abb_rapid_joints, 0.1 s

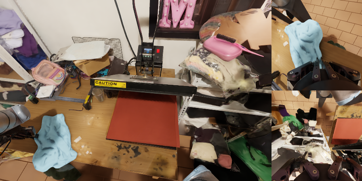R joints 44 -127 110 -94 -71 -41, 368 -368 434, 47 -1 -88, 2 100 -1, 87. L joints 132 -79 128 -132 -104 22, 256 634 40, 9 -24 -97, -36 90 -26, 9. Camera 73 1 752, 61 11 -78, 11 -99 -5
T_ROB_R: MoveAbsJ [44.2,-127.2,110.4,-93.8,-71.0,-41.1], vmax, fine, tool0;
T_ROB_R: g_MoveTo 87.2;
T_ROB_L: MoveAbsJ [132.3,-79.4,127.7,-132.0,-103.5,22.1], vmax, fine, tool0;
T_ROB_L: g_MoveTo 9.4;

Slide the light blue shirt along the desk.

T_ROB_L: MoveAbsJ [125.6,-84.3,133.3,-137.9,-93.6,7.3], vmax, fine, tool0;
T_ROB_L: g_MoveTo 0.0;
